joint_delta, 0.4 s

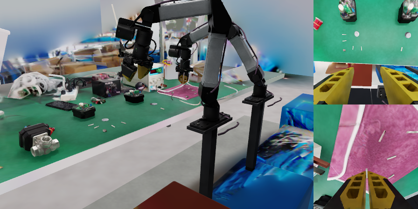R joints 14 124 97 -59 -1 71, 415 -125 56, 6 3 -100, -84 -54 -6, 2. L joints 45 84 76 -68 13 40, 238 416 194, 32 1 -95, 6 -100 1, 57. Camera -520 1098 407, 65 -69 -30, -73 -68 0

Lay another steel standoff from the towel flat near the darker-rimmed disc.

R501500495504500501498 L534514536476532558499
